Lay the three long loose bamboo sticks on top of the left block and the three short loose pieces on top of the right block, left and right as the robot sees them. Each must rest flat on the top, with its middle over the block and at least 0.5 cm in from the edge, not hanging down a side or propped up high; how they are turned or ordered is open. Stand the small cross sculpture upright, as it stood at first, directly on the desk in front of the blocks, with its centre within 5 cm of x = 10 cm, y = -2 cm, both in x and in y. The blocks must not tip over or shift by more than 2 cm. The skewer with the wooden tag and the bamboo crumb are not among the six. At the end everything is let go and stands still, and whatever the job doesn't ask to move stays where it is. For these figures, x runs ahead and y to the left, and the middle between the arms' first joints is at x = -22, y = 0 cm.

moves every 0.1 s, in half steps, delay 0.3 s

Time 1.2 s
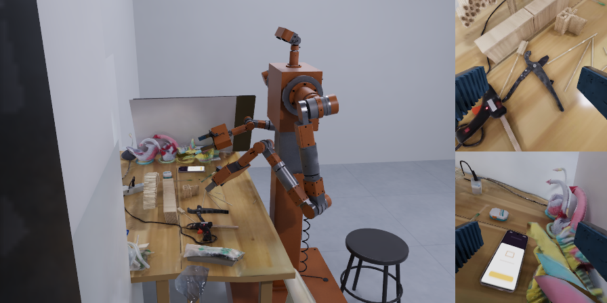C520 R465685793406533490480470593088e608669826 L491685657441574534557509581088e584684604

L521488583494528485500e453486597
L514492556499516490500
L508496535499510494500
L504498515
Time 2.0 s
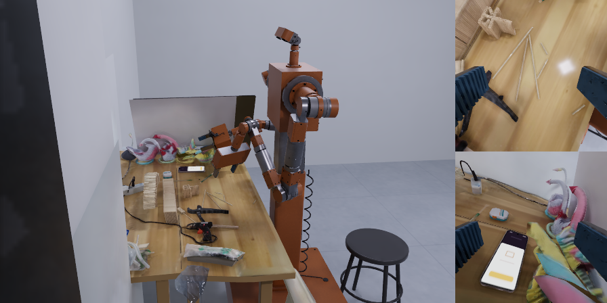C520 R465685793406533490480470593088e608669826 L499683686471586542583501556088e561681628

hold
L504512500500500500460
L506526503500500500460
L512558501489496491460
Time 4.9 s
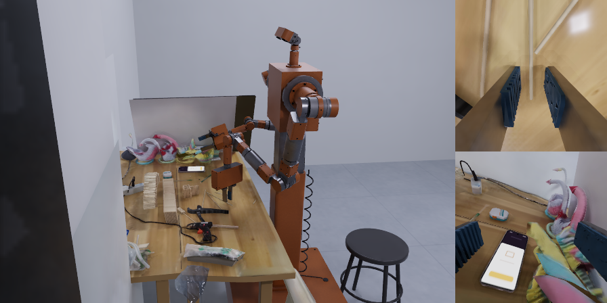C520 R465685793406533490480470593088e608669826 L504718687500600500574500567022e561677645

L500508500
L500506500
L500504500
L500504500
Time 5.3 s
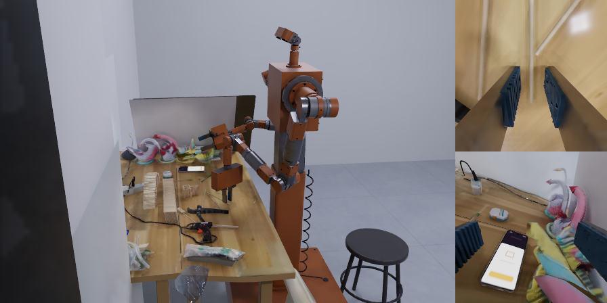C520 R465685793406533490480470593088e608669826 L504720688500600500574500567022e561677645

L500506500
L500506500
L502506500
L500506498
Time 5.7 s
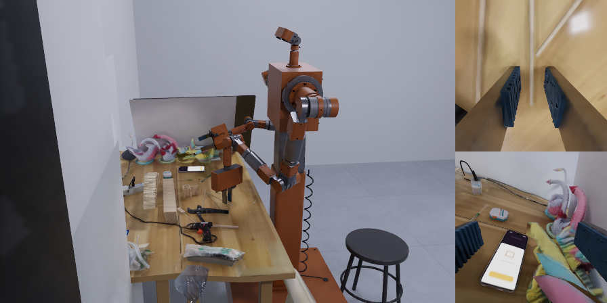C520 R465685793406533490480470593088e608669826 L504720688500600500574500567022e561677644

L500506498
L500506500
L500500500
L500500500
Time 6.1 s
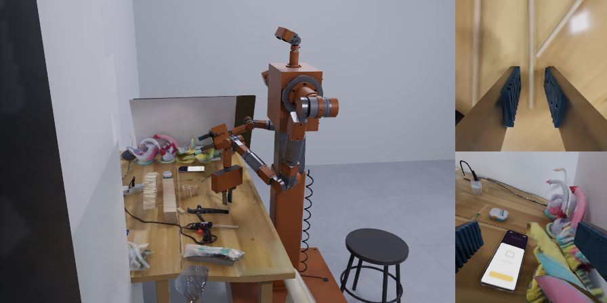C520 R465685793406533490480470593088e608669826 L504722687500600500574500567022e562677644

L500500500
L502498498
L502496498
hold
L500500500500500500484
L500500500500500500484
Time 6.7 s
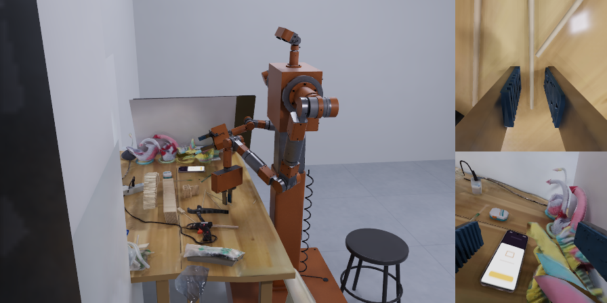C520 R465685793406533490480470593088e608669826 L504722687500600500574500567022e562677644

L500500500500500500492
hold
hold
hold
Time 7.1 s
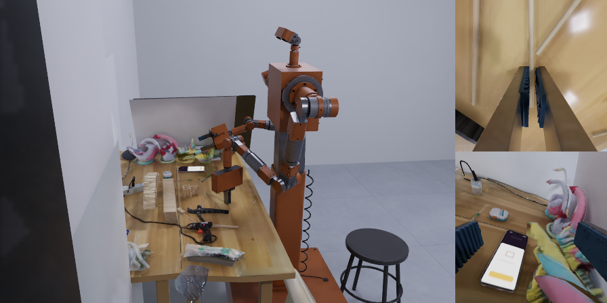C520 R465685793406533490480470593088e608669826 L504722687500600499574500567004e562677644

hold
L500490500
L500478500
L498470502
L498466502
L498480502
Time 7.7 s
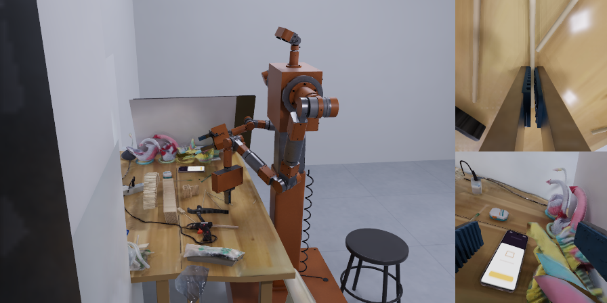C520 R465685793406533490480470593088e608669826 L505720687501600499574500567003e561677644

L500494502
hold
hold
L496482498
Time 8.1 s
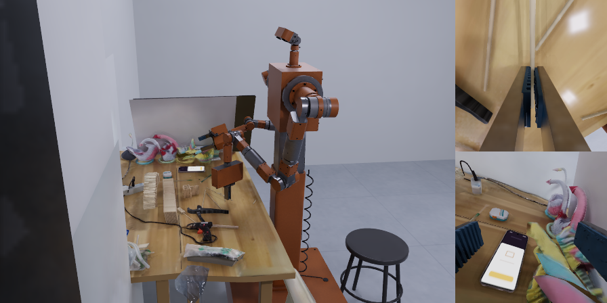C520 R465685793406533490480470593088e608669826 L504715687500600500574500567003e560676646

L494464495500502500500
L462442480500510502500
L436430461500518504500
L406444443499524506500
L391464433497528508500
